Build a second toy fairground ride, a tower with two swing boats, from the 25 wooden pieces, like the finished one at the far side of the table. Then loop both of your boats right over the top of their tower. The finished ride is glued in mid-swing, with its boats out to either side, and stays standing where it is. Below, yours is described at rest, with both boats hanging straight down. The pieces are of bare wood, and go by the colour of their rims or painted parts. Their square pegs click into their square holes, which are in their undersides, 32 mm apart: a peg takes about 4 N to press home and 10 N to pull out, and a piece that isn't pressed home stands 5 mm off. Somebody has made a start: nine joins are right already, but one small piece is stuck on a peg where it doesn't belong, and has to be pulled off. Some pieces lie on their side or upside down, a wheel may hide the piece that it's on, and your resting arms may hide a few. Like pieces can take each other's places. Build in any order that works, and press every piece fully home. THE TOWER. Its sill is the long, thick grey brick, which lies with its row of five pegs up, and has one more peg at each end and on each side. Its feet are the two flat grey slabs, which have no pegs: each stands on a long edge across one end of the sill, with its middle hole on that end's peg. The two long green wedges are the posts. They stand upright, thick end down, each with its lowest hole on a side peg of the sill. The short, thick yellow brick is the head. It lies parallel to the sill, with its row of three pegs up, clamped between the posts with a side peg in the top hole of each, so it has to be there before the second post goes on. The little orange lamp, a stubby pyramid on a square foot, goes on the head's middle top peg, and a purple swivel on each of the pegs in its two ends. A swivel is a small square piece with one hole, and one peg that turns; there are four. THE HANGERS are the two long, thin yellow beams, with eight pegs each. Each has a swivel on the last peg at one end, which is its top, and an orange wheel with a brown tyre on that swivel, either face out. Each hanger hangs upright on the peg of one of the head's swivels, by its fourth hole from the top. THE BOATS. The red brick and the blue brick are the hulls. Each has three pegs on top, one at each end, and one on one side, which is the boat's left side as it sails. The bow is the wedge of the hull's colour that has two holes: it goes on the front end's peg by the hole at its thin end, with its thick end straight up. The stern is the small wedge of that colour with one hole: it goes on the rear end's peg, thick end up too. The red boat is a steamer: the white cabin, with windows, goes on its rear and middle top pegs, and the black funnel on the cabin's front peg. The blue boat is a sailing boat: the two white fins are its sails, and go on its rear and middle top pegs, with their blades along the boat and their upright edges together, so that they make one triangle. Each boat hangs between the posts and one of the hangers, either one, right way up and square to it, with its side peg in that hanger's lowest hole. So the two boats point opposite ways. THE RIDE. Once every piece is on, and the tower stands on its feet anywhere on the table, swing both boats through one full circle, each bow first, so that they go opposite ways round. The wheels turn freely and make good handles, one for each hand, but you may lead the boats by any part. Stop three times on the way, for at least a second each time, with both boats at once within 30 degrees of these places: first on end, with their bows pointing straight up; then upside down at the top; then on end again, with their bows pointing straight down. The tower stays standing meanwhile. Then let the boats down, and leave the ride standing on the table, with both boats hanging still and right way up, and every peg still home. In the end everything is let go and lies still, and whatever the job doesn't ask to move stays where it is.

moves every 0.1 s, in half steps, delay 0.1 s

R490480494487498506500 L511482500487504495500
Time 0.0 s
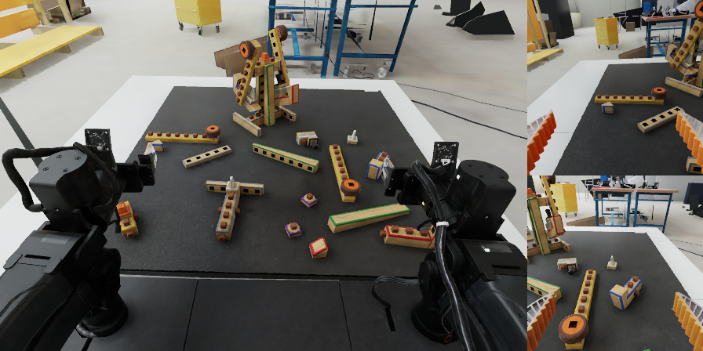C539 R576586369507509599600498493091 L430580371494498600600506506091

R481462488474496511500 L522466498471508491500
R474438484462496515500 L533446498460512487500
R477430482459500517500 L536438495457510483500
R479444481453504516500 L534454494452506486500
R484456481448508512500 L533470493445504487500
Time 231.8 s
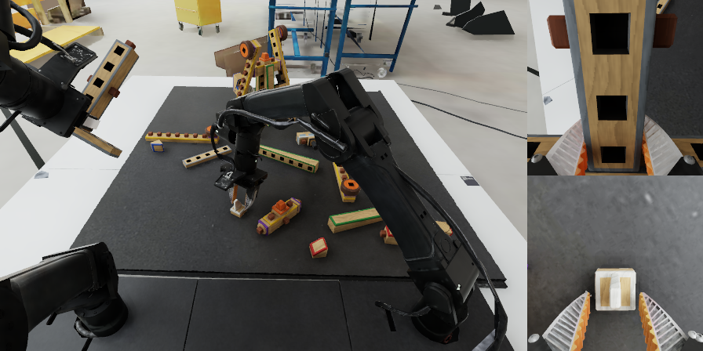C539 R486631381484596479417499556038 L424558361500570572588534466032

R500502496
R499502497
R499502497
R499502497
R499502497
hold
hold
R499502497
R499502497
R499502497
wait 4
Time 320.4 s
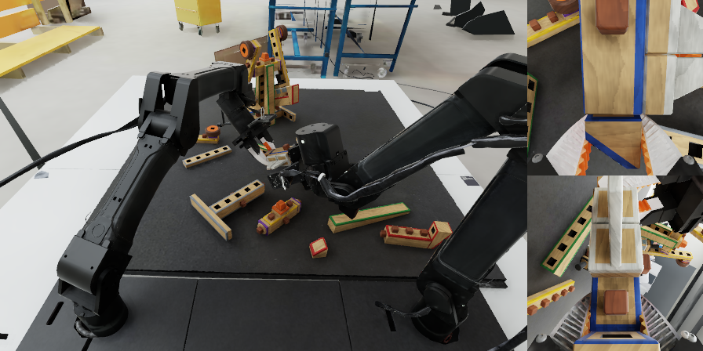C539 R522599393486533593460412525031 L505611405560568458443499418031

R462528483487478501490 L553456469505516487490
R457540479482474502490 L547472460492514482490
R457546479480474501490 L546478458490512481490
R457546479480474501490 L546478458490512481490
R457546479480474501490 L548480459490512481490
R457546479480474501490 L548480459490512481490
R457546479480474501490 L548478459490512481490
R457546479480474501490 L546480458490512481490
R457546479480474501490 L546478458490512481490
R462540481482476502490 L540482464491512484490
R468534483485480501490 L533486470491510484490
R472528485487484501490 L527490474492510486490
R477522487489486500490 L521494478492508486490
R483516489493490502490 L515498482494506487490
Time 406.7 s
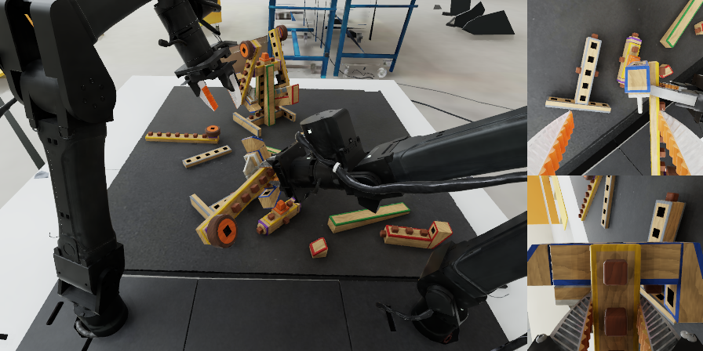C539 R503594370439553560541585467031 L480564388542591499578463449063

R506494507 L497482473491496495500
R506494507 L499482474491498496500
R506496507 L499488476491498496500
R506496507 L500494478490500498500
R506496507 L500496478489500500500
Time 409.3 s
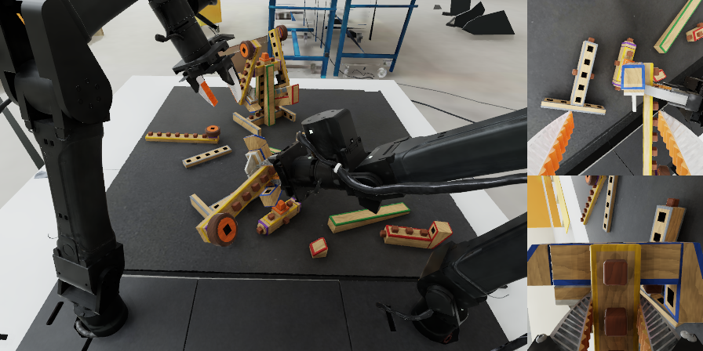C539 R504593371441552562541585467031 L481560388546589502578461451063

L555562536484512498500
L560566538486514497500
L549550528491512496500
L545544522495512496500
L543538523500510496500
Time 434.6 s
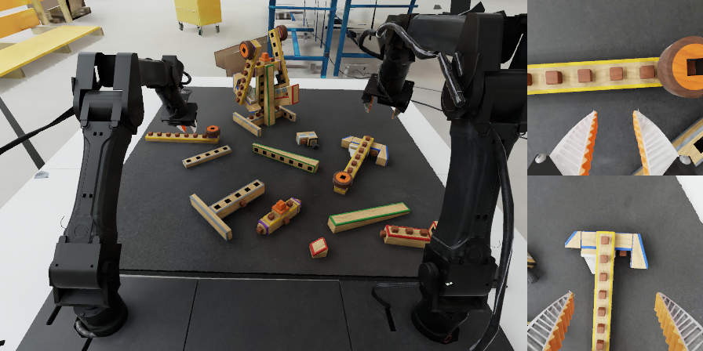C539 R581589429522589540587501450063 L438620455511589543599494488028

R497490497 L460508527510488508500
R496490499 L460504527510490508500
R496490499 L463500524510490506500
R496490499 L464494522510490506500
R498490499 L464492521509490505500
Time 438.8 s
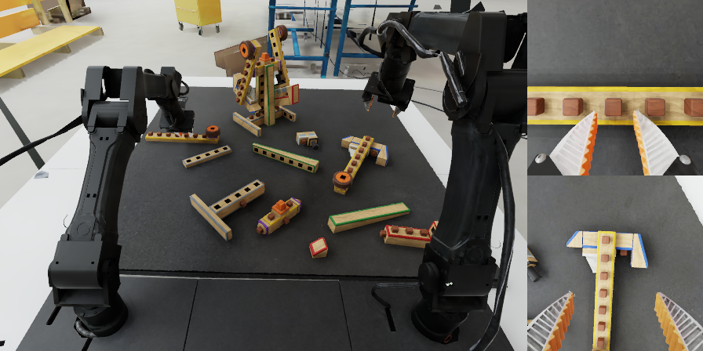C539 R581587429521589541587502451063 L432628462505587548600497494028

L497490507
L497492507
L497492507
L497492507
L498494506
L498496506
L497498503
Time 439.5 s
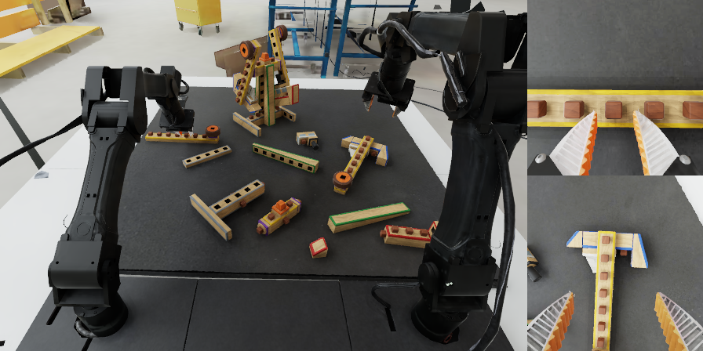C539 R581587429521589541587502451063 L432628463505587549600497494028

L497498503
L497498503
L497498503
L497498503
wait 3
L503502497
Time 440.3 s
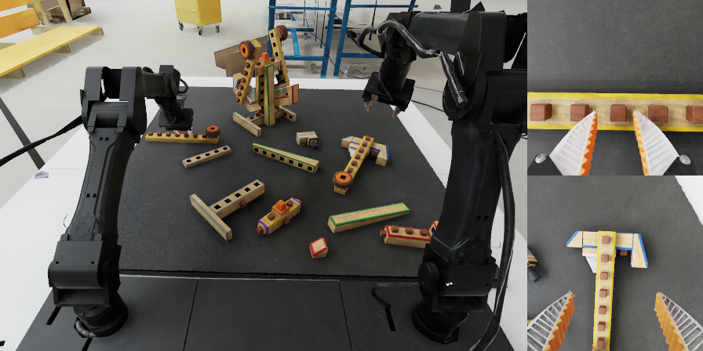C539 R581587429521589541587502451063 L431627463505586550600497495028

L503502497
L503502497
L503502497
L503502497
L503502497
L503502497
L503502497
L503502497
L503502497
L503502497
L503500497
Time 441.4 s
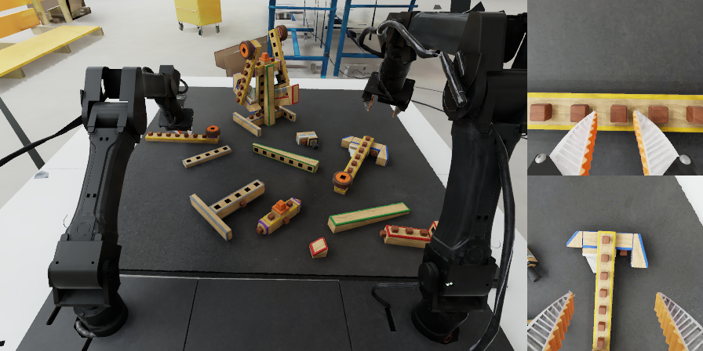C539 R581587429521589541587502451063 L431627464505586550600497495028

L503500497
L501502496
L504502495
L504502495
L502502494
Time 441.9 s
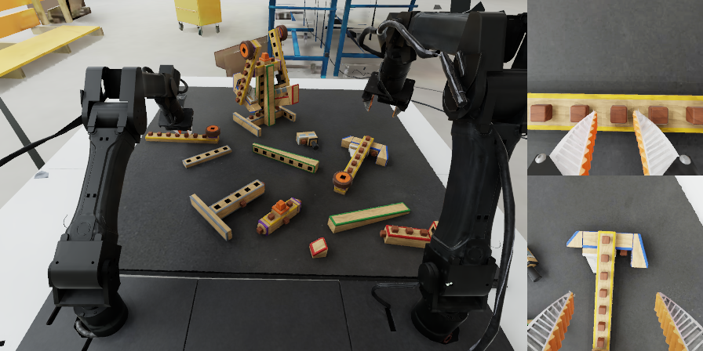C539 R581587429521589541587502451063 L431627464505586550600497495028

L504502495
L504502495
L502502494
L502502494
L504502495
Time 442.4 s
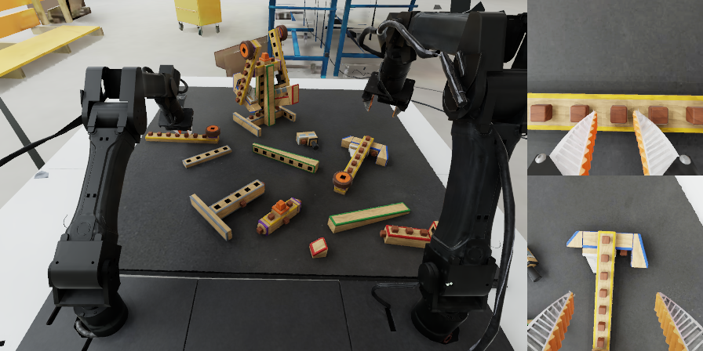C539 R581587429521589541587502451063 L431627464505586550600497495028

L502502494
L503506497
L504508500
L506512502
L505514504
L506514502
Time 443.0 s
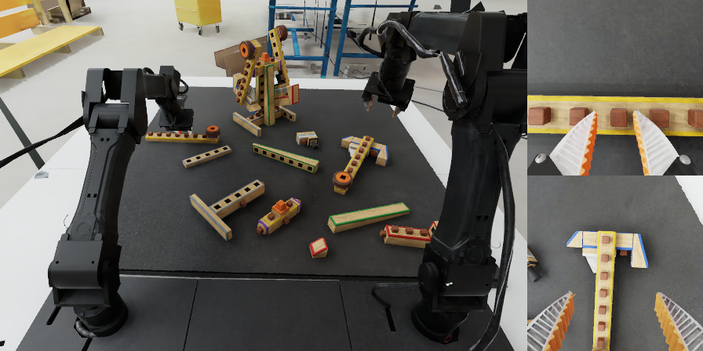C539 R581587429521589541587502451063 L431628464505586550600497495028

L506514502
L504510500
L505508498
L506506496
L506504496
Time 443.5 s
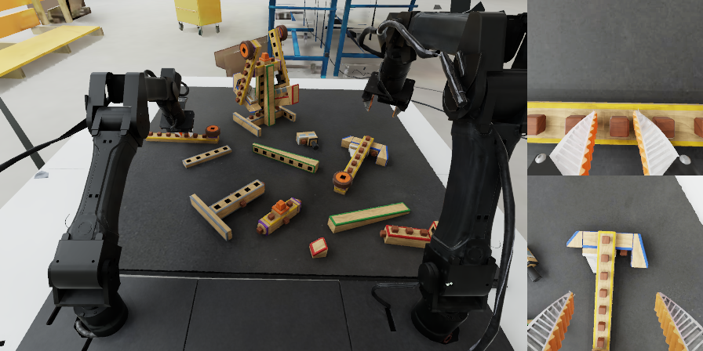C539 R581587429521589541587502451063 L431630466505586551600497495028

L506504496
L506504496
L506504496
L506504496
L505502493
L505502493
L505502493
L507502494
L505502493
L505502493
L505502493
L505502493
L505502493
L505502493
L505502493
L505502493
L504502495
L501502496
L501502496
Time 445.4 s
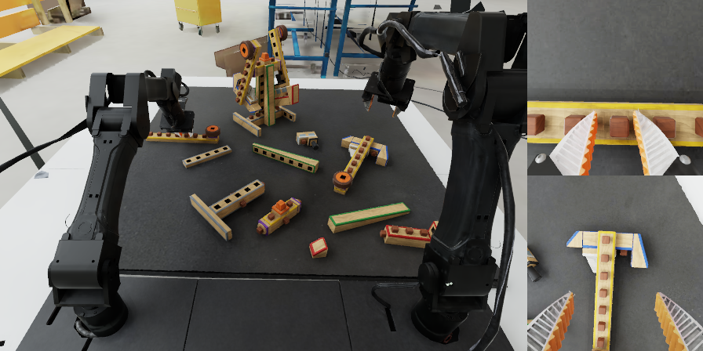C539 R581587429521589541587502451063 L431630465505586550600497495028

hold
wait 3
L503502497498500499478
L505504498498500499478
L503504497500500500491
L501504498500500500494
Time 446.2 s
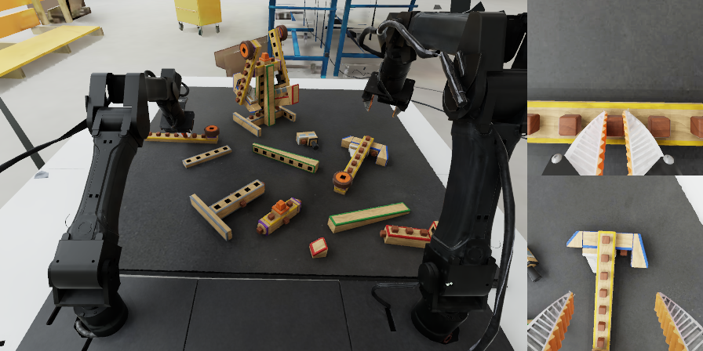C539 R581587429521589541587502451063 L431630465505587550600497495013

L501504498500500500494
L501504496500500500494
L501504498
L501504498
L501496498
L501490498
L501480498
L503472499
L503472499
L502472501
L501472503
L503472503
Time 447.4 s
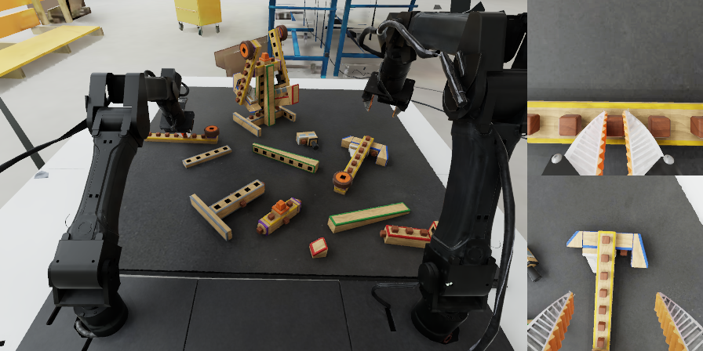C539 R581587429521589541587502451063 L431630465505587549600497495013

L501472503
L501472503
L501472503
L503472503
L503472503
L501472503
L501472503
L503472503
L503472503
L501472503
L501472503
L503472503
L501472503
L501472503
L501472503
L501472503
L503472503
L501472503
L501472503
L503472503
L503472503
L500464504
L498454506502500501490
L491426496499506502490
L485402490501512503490
L477410465498528506490
L465416440495540507490
L467414451500536504490
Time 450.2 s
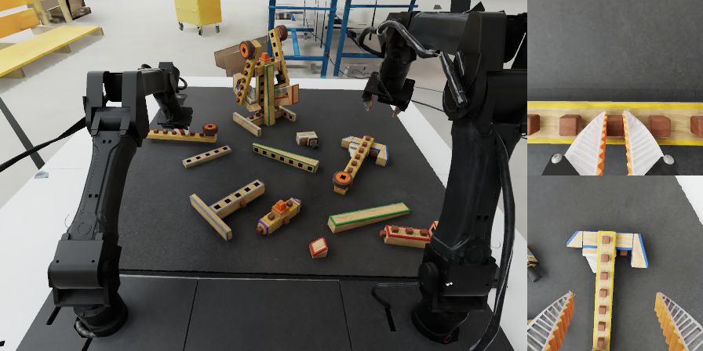C539 R581587429521589541587502451063 L430626460506590542599498489013

L469414447503540503490
L478422445506544502490
L491440445504542501490
L491442441506544500490
L490442436509546499490
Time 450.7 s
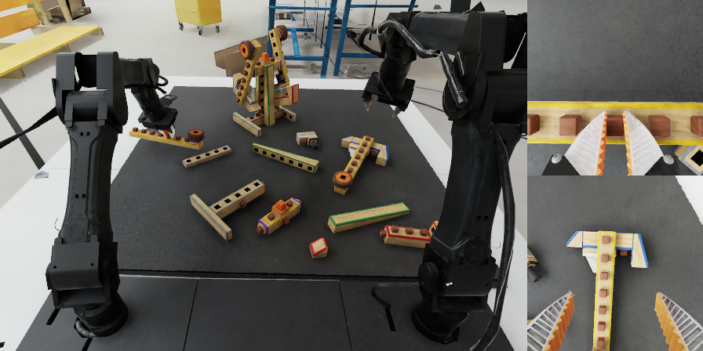C539 R581587429521589541587502451063 L423621448513593534595498470013

L491444439510542497490
L492440443514542497490
L495442440517544496490
L498448437515544495490
L500448438519544495490
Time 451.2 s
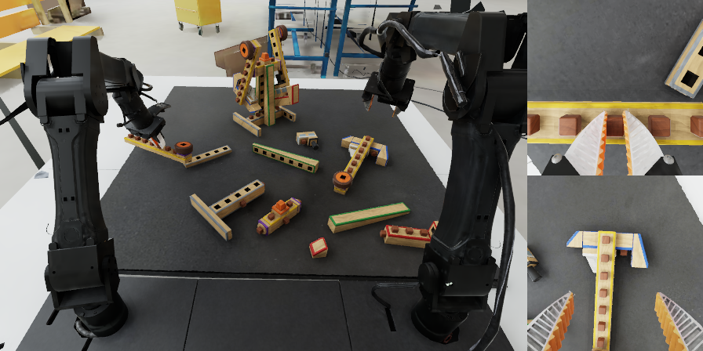C539 R581587429521589541587502451063 L421620431521595525587494450013

L502450439520544493490
L506454429520544493490
L509456431523544492490
L513460428523544490490
L515462428525544490490
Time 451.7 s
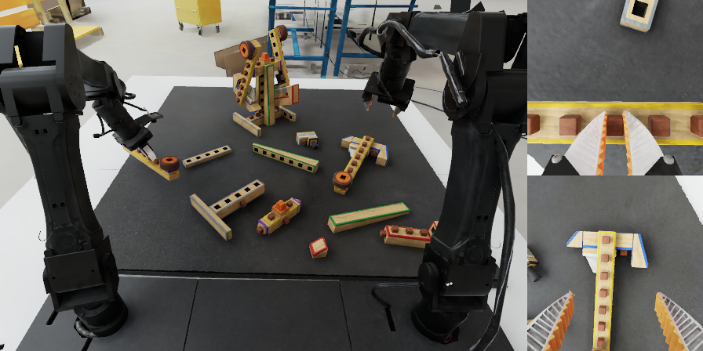C539 R581587429521589541587502451063 L420618414530593519573491433013

L515464456524534492490
L517468455525532490490
L521472450525534490490
L522476438523534490490
L519474451523528490490
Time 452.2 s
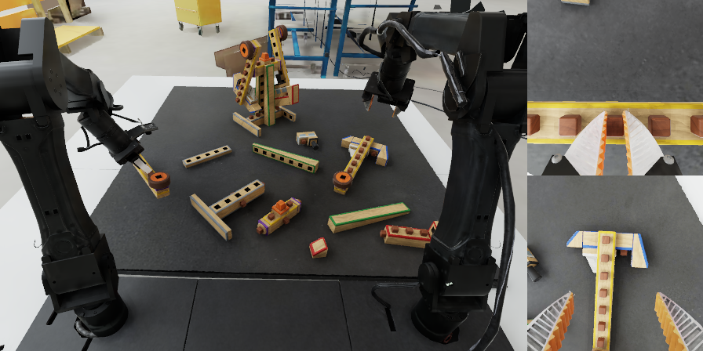C539 R581587429521589541587502451063 L422618400537591517560491420013

L515486472523522492490
L514496486522518493490
L514504491520516493490
L513500494517512494490
L509496499517510494490
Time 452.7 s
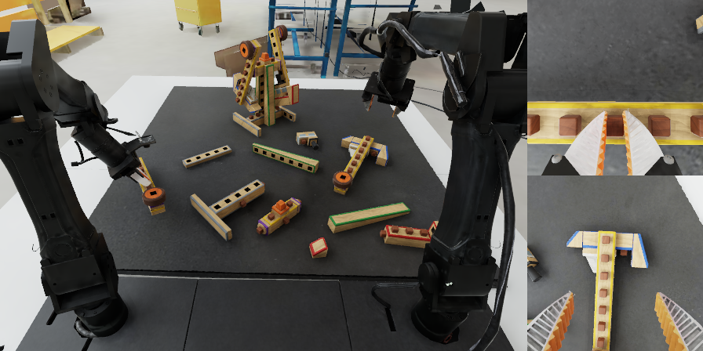C539 R581587429521589541587502451063 L423622392542589516551492414013

L508494501517508494490
L509494499516508493490
L510496497516508493490
L510496497515508495490
L509494499513506494490
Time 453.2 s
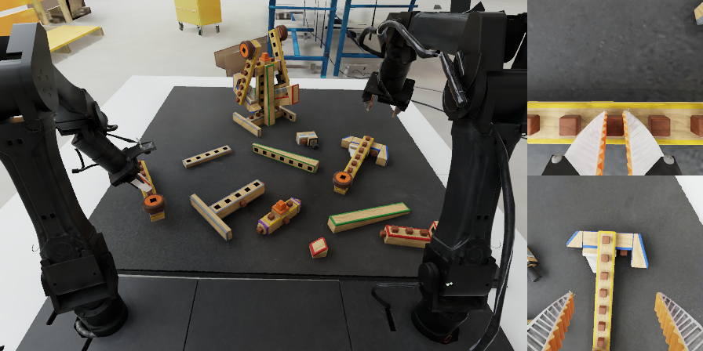C539 R581587429521589541587502451063 L424625390543589517548494413013

L507488503513504494490
L507484505513504494490
L507484503511504494490
L507484503511504494490
L507482503511504494490
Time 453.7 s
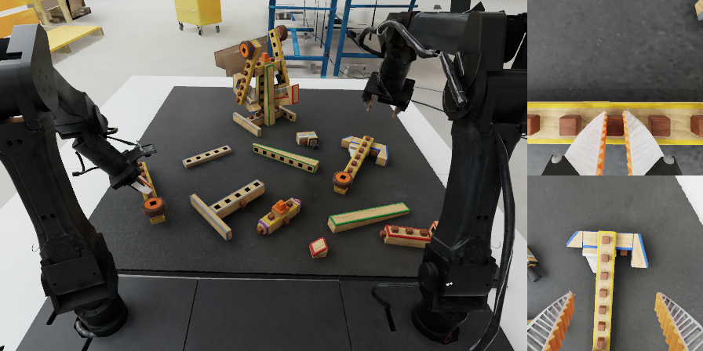C539 R581587429521589541587502451063 L424626390542589518547495412013

L509482504509504493490
L509482504509502493490
L509482504509502493490
L509482504509502493490
L507482503509502493490
L507484503509502493490
L507484503508502495490
L506486500508504497490
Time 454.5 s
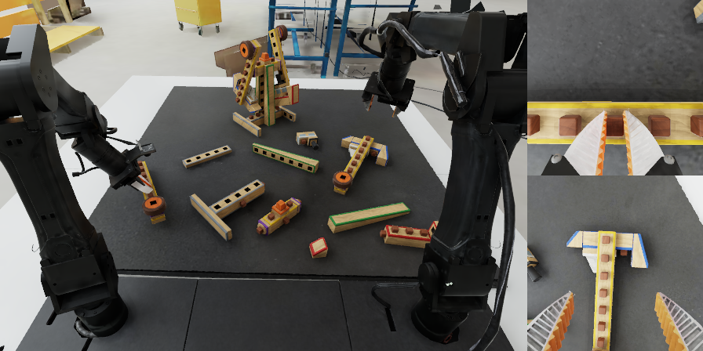C539 R581587429521589541587502451063 L424625390544588519547495412013

L506486500508504497490
L506486500508502497490
L506486500508502497490
L506486502508502497490
L505484504508502497490
